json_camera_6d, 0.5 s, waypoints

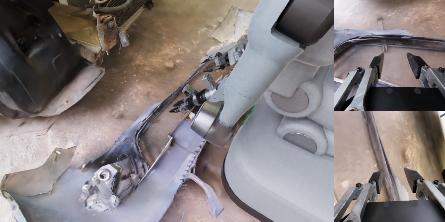R 201 -239 1342, -76 20 61, -37 -91 -17, 45. L 30 -12 1157, -78 27 56, 34 -56 75, 47. Camera 954, 0 -64 -76
{"right": {"position": [0.201, -0.239, 1.342], "rotation": [-0.527, 0.355, -0.772, -0.370, -0.914, -0.168], "gripper": 0.045}, "left": {"position": [0.030, -0.012, 1.157], "rotation": [-0.523, -0.779, -0.346, 0.342, -0.563, 0.752], "gripper": 0.047}}

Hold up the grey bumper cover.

{"right": {"position": [0.205, -0.216, 1.361], "rotation": [-0.338, 0.539, -0.772, -0.472, -0.806, -0.356], "gripper": 0.044}, "left": {"position": [0.028, -0.012, 1.157], "rotation": [-0.524, -0.778, -0.346, 0.341, -0.564, 0.753], "gripper": 0.048}}
